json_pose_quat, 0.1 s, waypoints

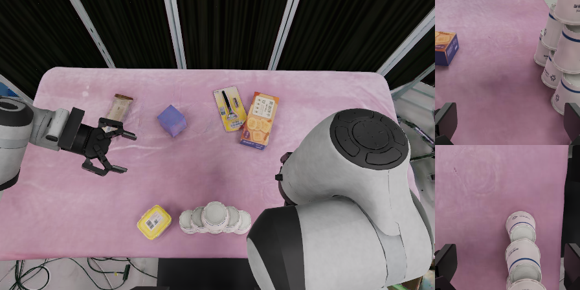R 330 -161 318, 0 -1 -100, -100 1 0, 85. L 460 219 216, -13 -86 -50, -99 15 0, 85. Camera 233 -16 863, 37 0 -93, 1 -100 1
{"right": {"position": [0.330, -0.161, 0.318], "rotation": [0.003, 0.705, -0.710, 0.005], "gripper": 0.085}, "left": {"position": [0.460, 0.219, 0.216], "rotation": [0.379, 0.564, -0.658, 0.325], "gripper": 0.085}}

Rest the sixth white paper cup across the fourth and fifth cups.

{"right": {"position": [0.329, -0.188, 0.318], "rotation": [0.011, 0.713, -0.701, -0.001]}, "left": {"rotation": [0.379, 0.565, -0.658, 0.323]}}
